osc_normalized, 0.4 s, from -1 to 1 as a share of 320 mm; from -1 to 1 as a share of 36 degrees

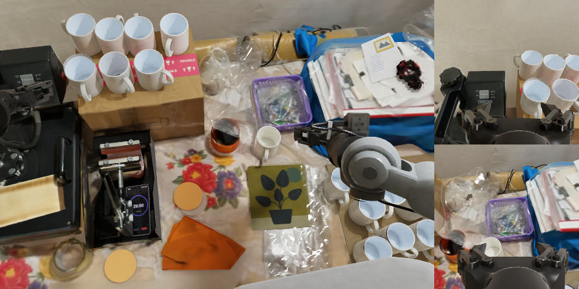R 479 -296 287, 64 -3 -77, -12 -99 -6, 89. L 604 332 463, 77 -4 -64, -6 -100 0, 89. Camera 110 17 1087, 42 -7 -91, -18 -98 0

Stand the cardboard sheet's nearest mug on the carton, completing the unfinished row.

[-0.298, -0.300, -0.272, -0.039, -0.010, -0.152, -1.00, 0.000, 0.000, 0.000, 0.000, 0.000, 0.000, -1.00]
